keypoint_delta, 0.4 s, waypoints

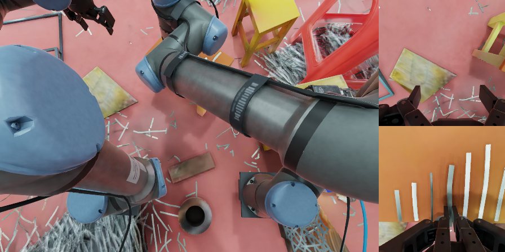R -51 641 388, 0 100 0, 82 0 -58, 7. L -326 569 482, 0 100 0, 98 0 -20, 87. Camera 940, -2 97 23, 100 2 0

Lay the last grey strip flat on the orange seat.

R500512500503499498496499503 L500500500504501499496501501
